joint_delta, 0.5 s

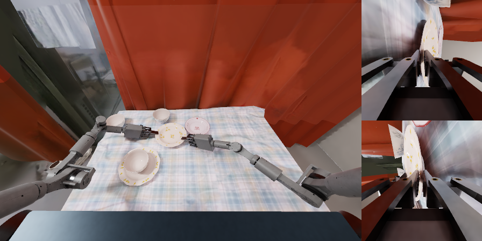R joints -79 88 67 -82 73 29 31, 541 -14 37, 45 78 -43, -22 -37 -90, 6. L joints 50 94 -103 -50 -72 71 0, 592 180 36, 22 -88 -42, 1 -43 90, 6. Torso joints 56. Base. Camera 59 2 696, 71 1 -71, 0 -100 -1

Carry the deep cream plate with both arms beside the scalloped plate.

R503489511449434533600494 L510496508447505512454494 B500500500
